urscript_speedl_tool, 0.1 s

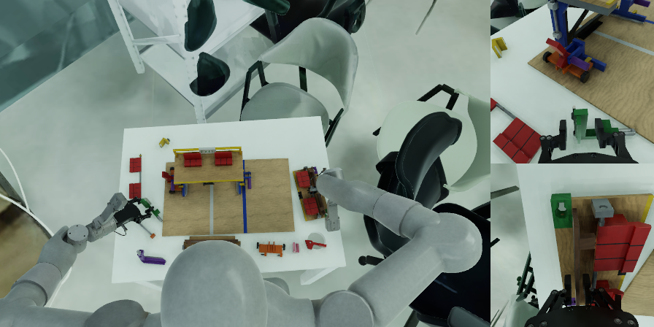R 256 1238 435, 0 96 27, -98 5 -19, 15. L -360 1243 379, 64 50 58, 67 0 -74, 37. Camera 1278, 0 92 40, 100 1 0

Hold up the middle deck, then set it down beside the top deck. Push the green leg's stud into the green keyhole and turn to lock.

speedl(in_tool([-0.003, 0.003, 0.002, 0.00, 0.00, 0.00]), a=5) # right
rq_move(255) # right
speedl(in_tool([-0.001, -0.003, 0.010, 0.04, 0.03, -0.03]), a=5) # left
rq_move(255) # left
